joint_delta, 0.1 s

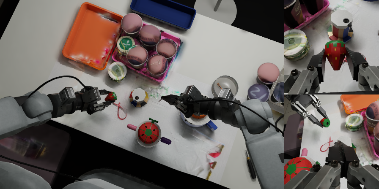R joints -42 58 -17 79 21 -14 -54, 371 54 184, -3 85 -53, 96 -13 -25, 3. L joints 63 -27 26 -89 -38 -7 10, 325 230 89, 47 -53 -71, -74 -67 2, 30. Camera 141 41 1317, 19 7 -98, 36 -93 0

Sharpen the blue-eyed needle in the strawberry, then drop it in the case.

R511514479499466501514497 L487494502532498529512470
